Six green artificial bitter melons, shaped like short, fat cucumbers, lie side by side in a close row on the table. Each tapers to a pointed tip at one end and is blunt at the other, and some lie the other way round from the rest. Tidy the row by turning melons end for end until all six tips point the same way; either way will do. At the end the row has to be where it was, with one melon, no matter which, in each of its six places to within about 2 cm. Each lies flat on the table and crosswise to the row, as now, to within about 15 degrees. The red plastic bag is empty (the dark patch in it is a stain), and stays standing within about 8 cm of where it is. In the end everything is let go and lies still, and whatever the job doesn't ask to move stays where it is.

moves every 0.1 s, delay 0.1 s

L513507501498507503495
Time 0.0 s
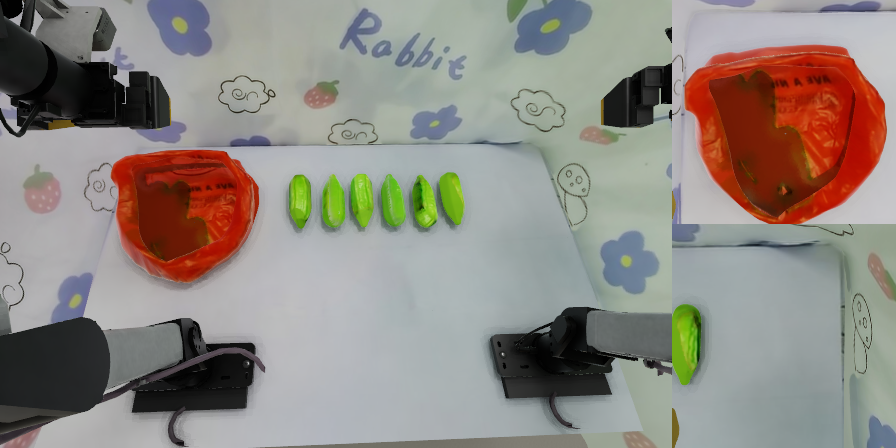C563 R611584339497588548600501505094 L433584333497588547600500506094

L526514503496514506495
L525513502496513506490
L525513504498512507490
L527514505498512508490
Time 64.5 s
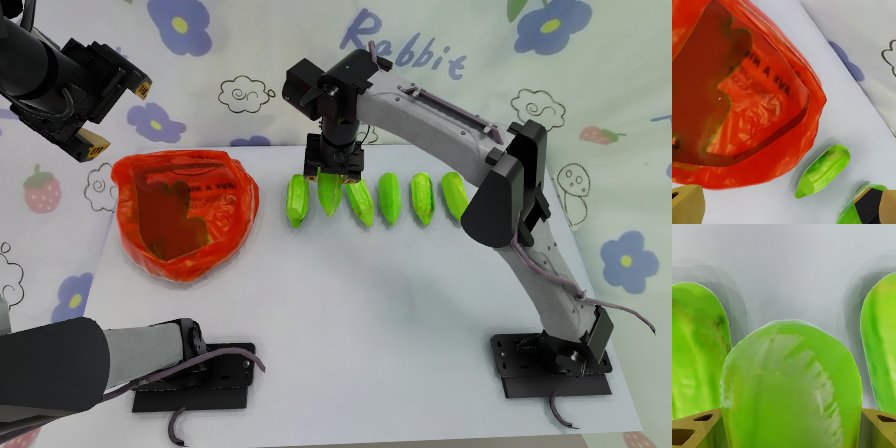C563 R503639349488599509599512499048 L433584333497590544558465574069

R500496501
hold
hold
hold
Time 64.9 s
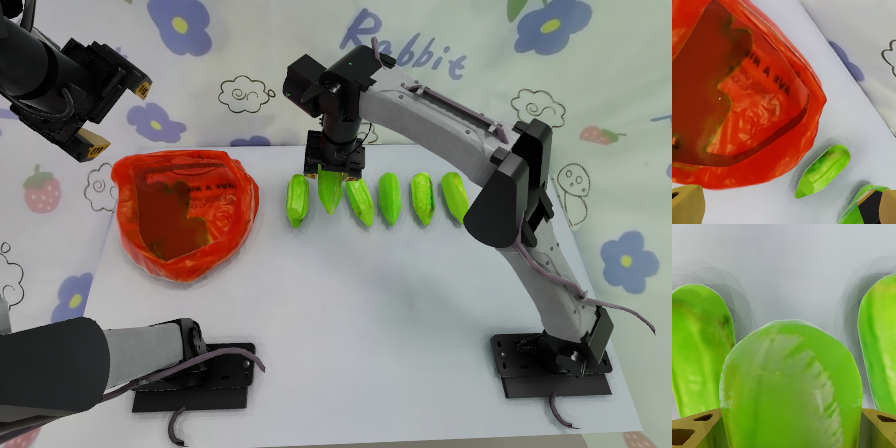C563 R503638349487599510599513499048 L433584333497590544558465574069

R497512503
R494524506499500499500
R497533503497500497500
R499540501495500495500
R500540500495500494500
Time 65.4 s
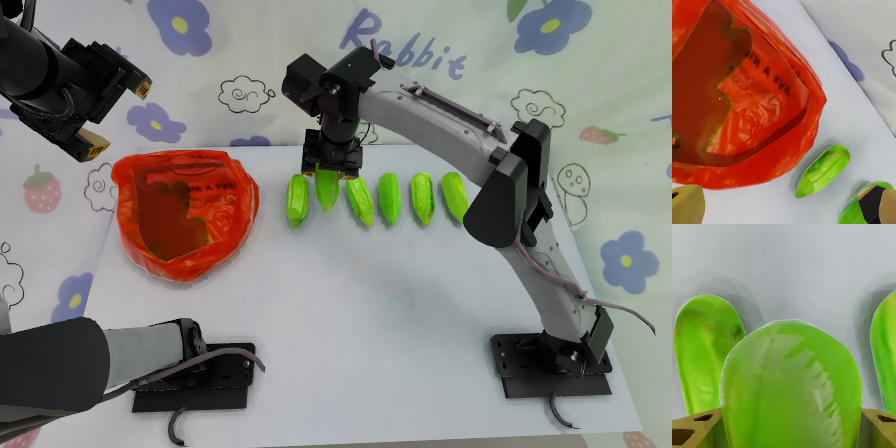C563 R501639351485598512599515499048 L433584333497590544558465574069

R502541498494500494500
R501536499495500495500
R501533499496500495500
R501533498495500495500
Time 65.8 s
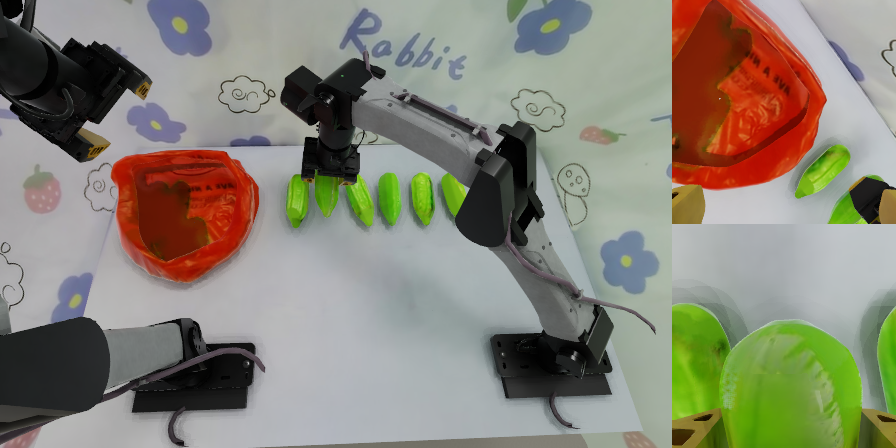C563 R501644351488599509599512499048 L433584333497590544558465574069

R502532498495500495500
R501530499496500496500
R501527499496500496500
R502528499496500496500
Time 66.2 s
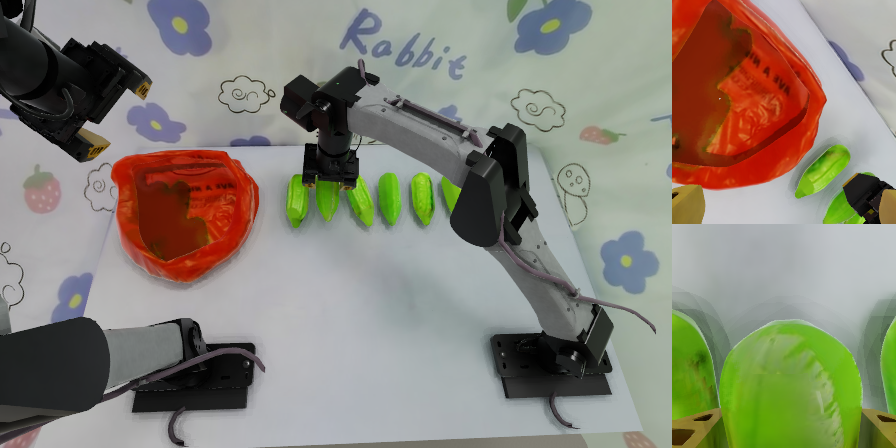C563 R502648351490599508599510498048 L433584333497590544558465574069

R501528499496500496500
R502525499496500496500
R501522499497500497500
R501520499497500497500
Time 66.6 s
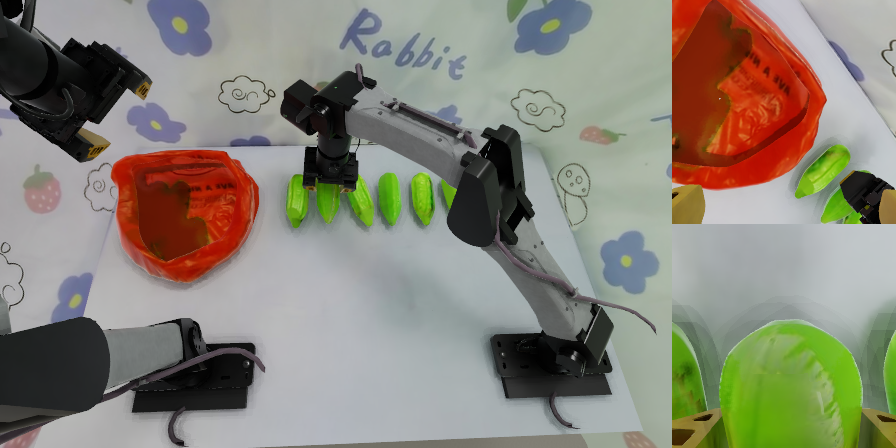C563 R502651351492599506600508498048 L433584333497590544558465574069

R501519498497500497500
R501519499497500497500
R501519499497500497500
R500518499497500498500
R501516498498500498500
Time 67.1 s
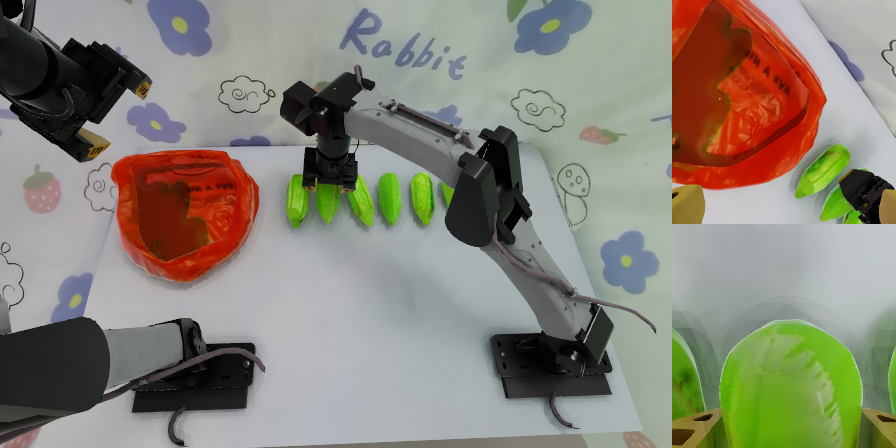C563 R502652351492600506600508498048 L433584333497590544558465574069

R501509499
R501504498
R501504499
R501504499
